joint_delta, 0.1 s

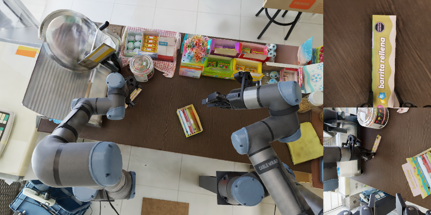R joints -66 -63 -126 -54 127 40, 339 -158 342, 9 70 -71, -8 -70 -71, 33. L joints -87 -100 -129 -40 90 38, 435 227 15, 0 0 -100, -58 -81 0, 31. Camera 66 6 1203, 28 2 -96, 3 -100 -1

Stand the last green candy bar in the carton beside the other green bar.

R500500500500500500499 L495567535393490486469
